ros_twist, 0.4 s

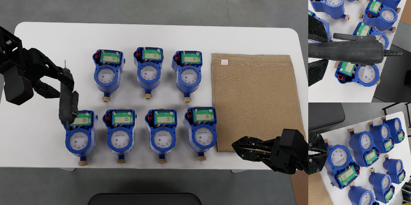R 281 -262 188, 28 65 -71, 92 -39 1, 0. L 428 240 232, -8 -38 -92, -43 85 -32, 34. Camera 146 1 958, 33 -2 -94, 1 -100 3

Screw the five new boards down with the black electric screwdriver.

right_twist: {linear: {x: 0.000, y: -0.001, z: 0.000}, angular: {x: 0.00, y: 0.00, z: 0.00}}
right_gripper: {position: 0.000}
left_twist: {linear: {x: 0.029, y: 0.202, z: -0.175}, angular: {x: 0.60, y: -0.46, z: -0.64}}
left_gripper: {position: 0.000}
